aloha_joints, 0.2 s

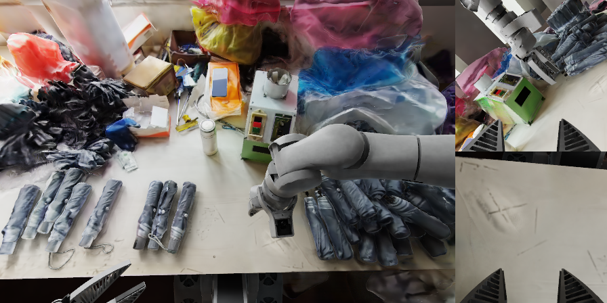R joints 48 -41 -127 -119 -1 23 63, 384 -99 156, 0 0 -100, -8 100 0, 58. L joints 163 38 -49 -122 -5 -60 -19, 220 223 261, 62 -76 -20, -65 -35 -67, 59. Camera 242 16 798, 48 -2 -88, -2 -100 1
[2.851, 0.667, -0.863, -2.133, -0.088, -1.046, -0.340, 0.49, 0.829, -0.711, -2.210, -2.078, -0.020, 0.402, 1.094, 0.48]

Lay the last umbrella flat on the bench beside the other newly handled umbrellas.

done
